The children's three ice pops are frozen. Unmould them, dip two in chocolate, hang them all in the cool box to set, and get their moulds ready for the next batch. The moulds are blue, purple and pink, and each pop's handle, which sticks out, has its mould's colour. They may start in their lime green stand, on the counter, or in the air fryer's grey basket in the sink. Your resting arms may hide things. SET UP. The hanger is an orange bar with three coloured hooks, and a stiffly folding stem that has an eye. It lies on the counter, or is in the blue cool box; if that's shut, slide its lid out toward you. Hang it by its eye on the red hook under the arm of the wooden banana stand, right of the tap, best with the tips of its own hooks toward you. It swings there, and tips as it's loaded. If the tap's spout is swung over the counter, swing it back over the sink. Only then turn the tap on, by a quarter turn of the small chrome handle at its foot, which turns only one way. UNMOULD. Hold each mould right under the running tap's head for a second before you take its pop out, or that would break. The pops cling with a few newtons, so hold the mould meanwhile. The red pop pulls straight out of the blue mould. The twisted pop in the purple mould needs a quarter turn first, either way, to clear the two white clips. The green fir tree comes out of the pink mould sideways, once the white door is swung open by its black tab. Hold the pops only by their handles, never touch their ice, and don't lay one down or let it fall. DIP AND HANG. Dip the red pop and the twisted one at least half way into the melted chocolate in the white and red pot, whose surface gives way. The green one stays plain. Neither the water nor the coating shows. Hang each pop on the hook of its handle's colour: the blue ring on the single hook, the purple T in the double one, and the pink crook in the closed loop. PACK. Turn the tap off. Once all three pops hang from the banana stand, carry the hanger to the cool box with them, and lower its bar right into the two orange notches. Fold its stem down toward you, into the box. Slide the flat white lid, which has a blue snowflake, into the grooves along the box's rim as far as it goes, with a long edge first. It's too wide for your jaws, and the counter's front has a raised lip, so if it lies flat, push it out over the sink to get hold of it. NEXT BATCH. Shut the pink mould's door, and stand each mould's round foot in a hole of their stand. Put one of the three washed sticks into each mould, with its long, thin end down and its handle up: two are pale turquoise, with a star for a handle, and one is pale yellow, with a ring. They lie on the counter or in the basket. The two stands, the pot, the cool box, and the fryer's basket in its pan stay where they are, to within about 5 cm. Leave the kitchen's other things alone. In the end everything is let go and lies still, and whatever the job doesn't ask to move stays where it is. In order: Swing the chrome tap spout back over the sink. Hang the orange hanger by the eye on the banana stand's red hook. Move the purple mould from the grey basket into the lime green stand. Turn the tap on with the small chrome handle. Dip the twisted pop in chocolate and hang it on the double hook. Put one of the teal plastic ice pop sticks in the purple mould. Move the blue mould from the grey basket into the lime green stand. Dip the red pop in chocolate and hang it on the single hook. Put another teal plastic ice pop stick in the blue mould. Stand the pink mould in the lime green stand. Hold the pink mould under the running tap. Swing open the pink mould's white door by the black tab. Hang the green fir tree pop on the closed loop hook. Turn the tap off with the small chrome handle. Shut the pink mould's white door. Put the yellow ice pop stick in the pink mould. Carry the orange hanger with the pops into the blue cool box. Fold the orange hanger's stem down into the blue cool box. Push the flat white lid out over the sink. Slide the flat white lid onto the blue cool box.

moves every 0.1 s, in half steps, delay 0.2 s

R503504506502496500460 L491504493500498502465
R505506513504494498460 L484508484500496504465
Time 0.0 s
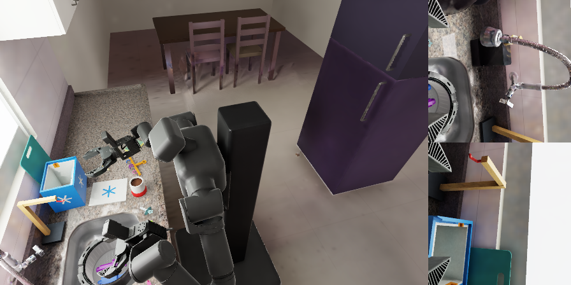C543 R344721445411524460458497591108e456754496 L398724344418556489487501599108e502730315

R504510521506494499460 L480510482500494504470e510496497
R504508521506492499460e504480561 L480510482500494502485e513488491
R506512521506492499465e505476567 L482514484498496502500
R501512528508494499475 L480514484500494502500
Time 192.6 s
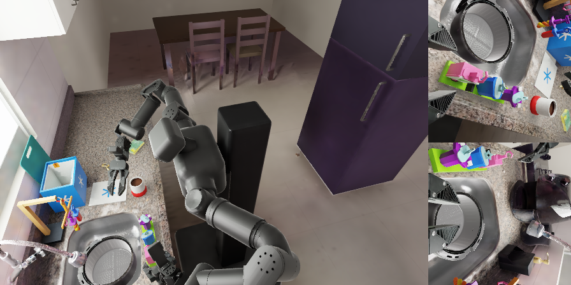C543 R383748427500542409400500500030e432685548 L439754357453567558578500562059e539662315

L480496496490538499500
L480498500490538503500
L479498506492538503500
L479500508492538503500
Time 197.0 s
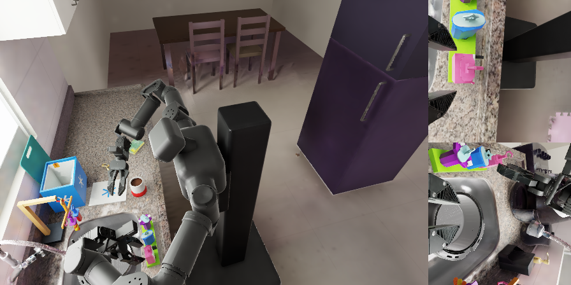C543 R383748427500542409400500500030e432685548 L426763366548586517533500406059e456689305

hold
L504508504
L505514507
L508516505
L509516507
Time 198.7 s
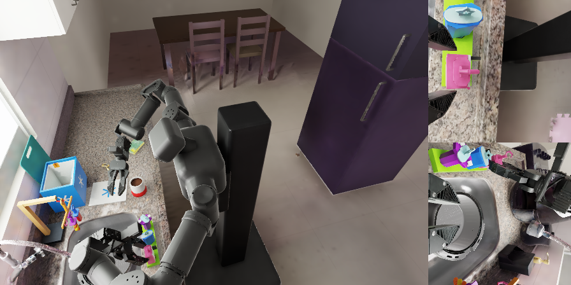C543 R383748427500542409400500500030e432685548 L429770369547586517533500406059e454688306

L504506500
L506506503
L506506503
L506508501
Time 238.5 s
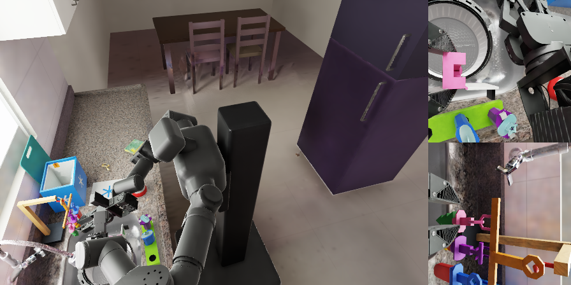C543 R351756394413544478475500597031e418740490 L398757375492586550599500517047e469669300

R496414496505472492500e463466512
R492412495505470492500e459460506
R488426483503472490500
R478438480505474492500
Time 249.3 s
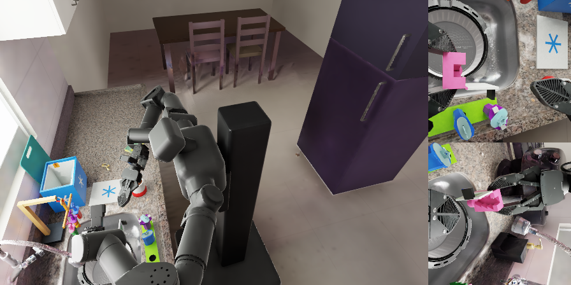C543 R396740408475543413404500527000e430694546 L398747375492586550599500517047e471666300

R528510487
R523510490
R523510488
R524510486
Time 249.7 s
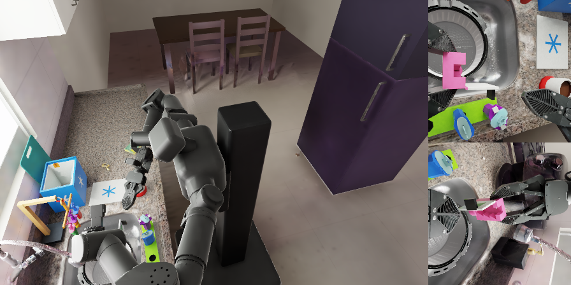C543 R401743406475543413404499527000e430698545 L398747375492586550599500517047e471666300

R526510485
R524510484
R524510482
R524510482
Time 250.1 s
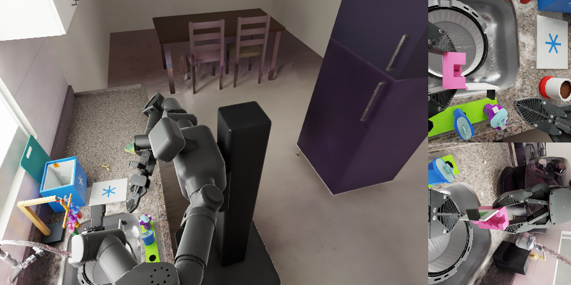C543 R406745403476543413404499527000e430704543 L398747375492586550599500517047e471666300

R526510483
R519508488
R508502483
R497498476
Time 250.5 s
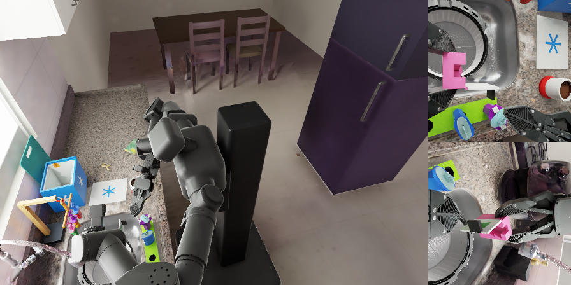C543 R410748400475543413404499527000e430709541 L398747375492586550599500517047e471666300

R491496469
R491496467
R493496475
R484494484
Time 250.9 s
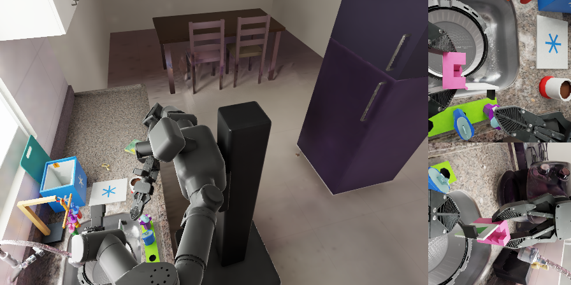C543 R411749395476543413404500526000e429716536 L398747375492586550599500517047e471666300

R473496489
R467496490
R465492490 L502498504
R467492488 L503498506
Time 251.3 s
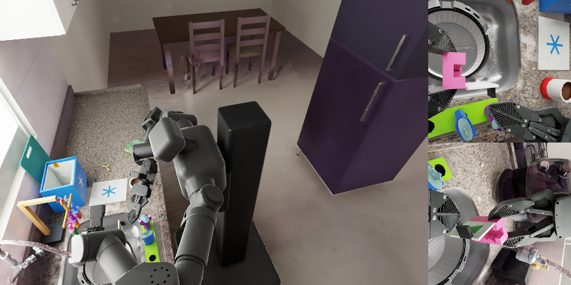C543 R408749393476543413404500526000e427719533 L398747374491587549598500518047e471666300

R483490490 L503498508
R487490487 L503498506
R479494488
R473494487
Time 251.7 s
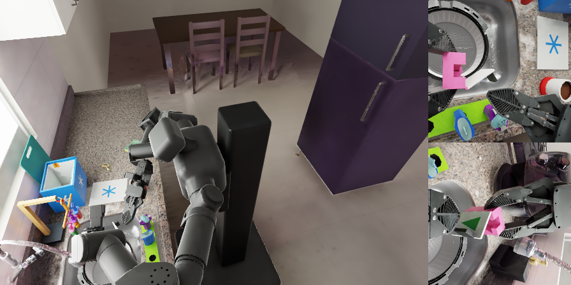C543 R403749391476543413404500526000e425720531 L398747375491586550598500517047e471666300

R475494489
R479496490
R483496488
R485496488
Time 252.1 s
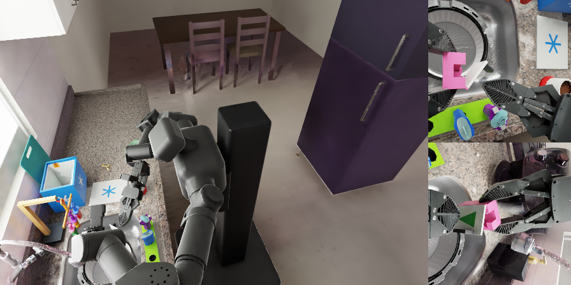C543 R400749389476543413403500526000e423721529 L398747375492586550599500517047e471666300

R487496489
R489496489
R489496489
R489496491
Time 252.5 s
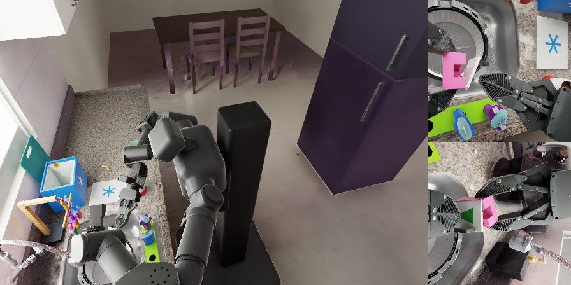C543 R398749387476543413404500526000e422722527 L398747375491586550599500517047e471666300

R491496491
R493496491
R495496491
R495496493
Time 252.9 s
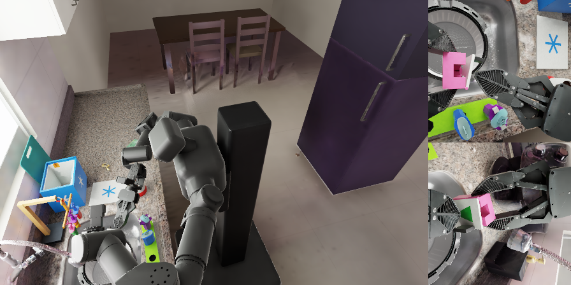C543 R396749385476543413403500526000e421724525 L398747375491586550599500517047e471666300

R495496493
R497496494
R497496492
R497498492
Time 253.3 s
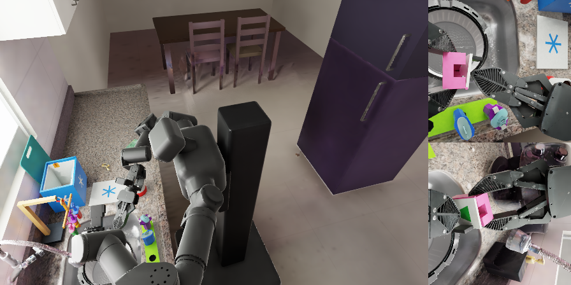C543 R396748384476543413403500526000e420725523 L398747375492586550599500517047e471666300

R497498492
R497498492
R495496491
R497496492
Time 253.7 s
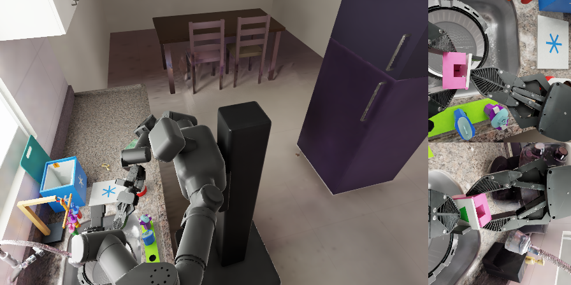C543 R396749382476543413404500526000e420726522 L398747375492586550598500517047e471666300

R499494494
R499494494 L500498504
R498494496 L499498506
R500494496 L499498506
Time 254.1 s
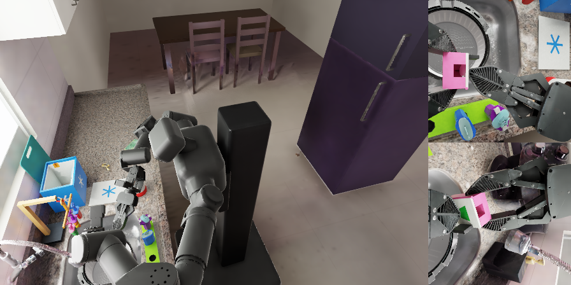C543 R396749382476543413404500527000e419726520 L398747374491586550598500518047e471666300

R500494496 L501498506
R500494496 L501498506
R500494496 L501498506
R500494496 L501498506
R500494496 L501498506
R508482523 L501498506
R513470550 L501498506
R512468562500502500500
R498482558503510494500
R486492557503516490500
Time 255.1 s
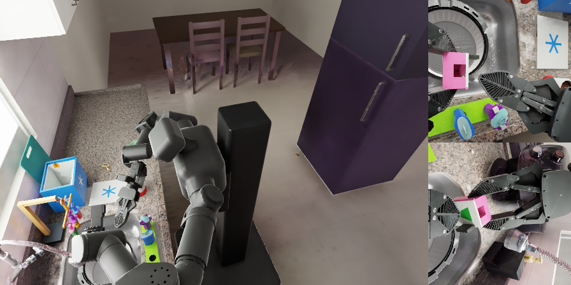C543 R398745387476543413404500527000e421721527 L398747375492586550599500517047e471666300

R471500561503524486540
R465506565506530483540
R475506542503520488540
R476504540503518488533
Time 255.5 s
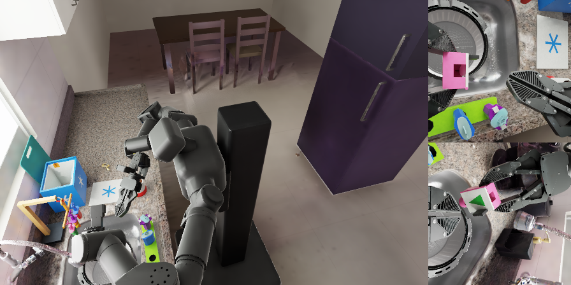C543 R394745400469547418409508540017e425713536 L398747375492586550599500517047e471666300

R470508555504526482522
R473502541503520490512
R475506542505520490500e512482515
R470508553506526483500e514474518
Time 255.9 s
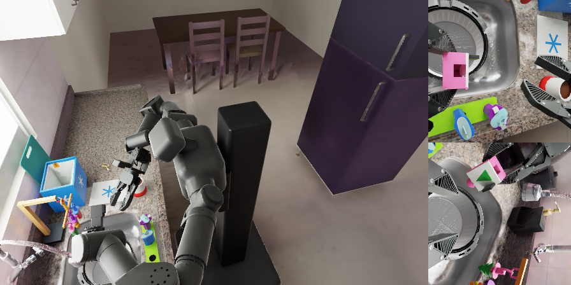C543 R389746409462553425417517554057e427706541 L398747375492586550599500517047e471666300

R476504540503518488500
R471504541503520490500
R468508555504528482500
R473506541505520488500
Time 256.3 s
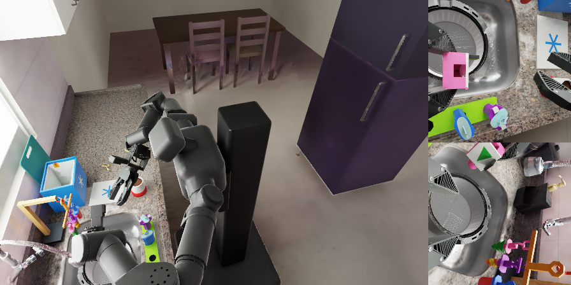C543 R385748417457559431426521564059e429702543 L398747375492586550599500517047e471666300

R473506543505518490500
R468506555504526484500
R471504543505520490500
R473506541505520488500
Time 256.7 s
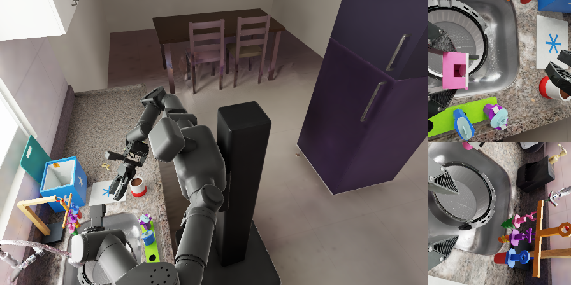C543 R380750427454566441443528577059e431695546 L398747375492586550599500517047e471666300

R468508555504526482500
R469500541503520490500
R471502543505520490500
R468506553506526485500
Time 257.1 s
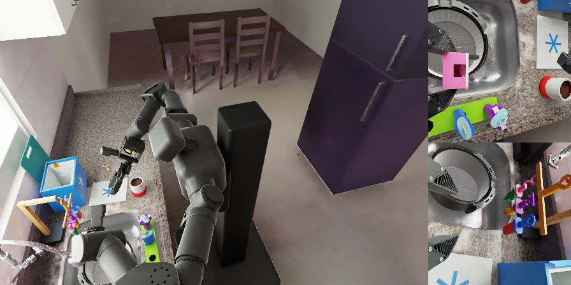C543 R374752437452573451459531586059e431689547 L398747375492586550599500517047e471666300

R469502541505520490500
R472500539503520490500
R468506553504526482500
R471502543503520490500
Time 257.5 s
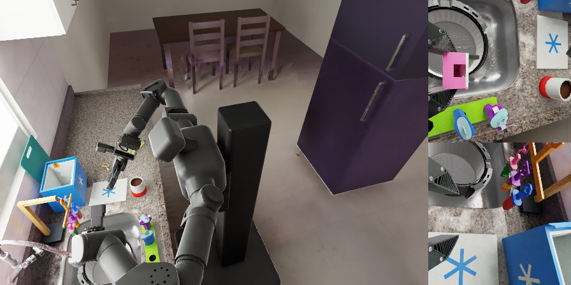C543 R370753446453579461475531592059e431686548 L398747375492586550599500517047e471666300

R469500541503520490500
R470506553506526483500
R472500539503520490500
R472500537501520490500
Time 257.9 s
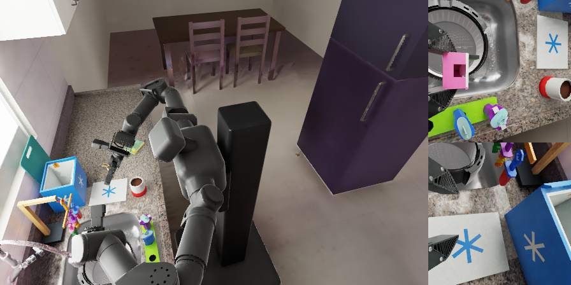C543 R365755456457586471495530595059e431684548 L398747375492586550599500517047e471666300

R468506553504526484500
R472502539503518490500
R474504535503518490500
R470510551504524484500
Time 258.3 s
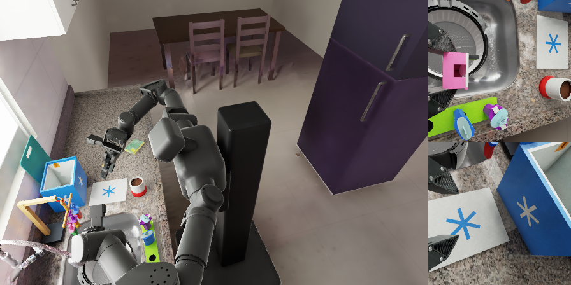C543 R360757465462590480512527596059e431687547 L398747375492586550599500517047e471666300

R471506541501520488500
R469508543503520490500e493530491
R468516551503522486500e489538487
R471518547501522486500
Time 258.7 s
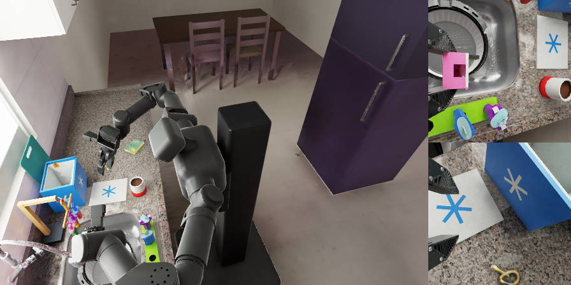C543 R355759473467594486527523594059e430690546 L398747375492586550599500517047e471666300

R469518547501520488500
R468522553503522486500
R468524553503522486500
R466522551501522486500
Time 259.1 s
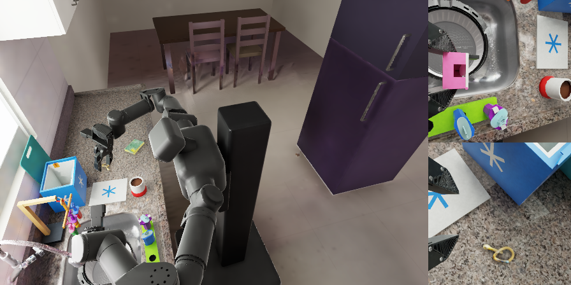C543 R349764485476597494544516588059e427697543 L398747375492586550599500517047e471666300

R466524553501522486500e474510481
R469522549501520488500e474502483
R479510532503512492500
R483508524503510494500
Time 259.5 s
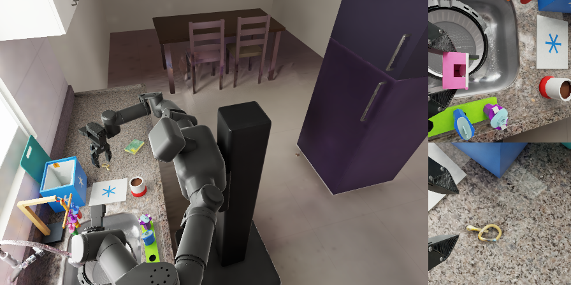C543 R343769497486599499559509580059e423701540 L398747375492586550599500517047e471666300

R484510522501510494500
R483510524501510494500
R486508519500508496500e485488492
R488506515500506496500e487484495
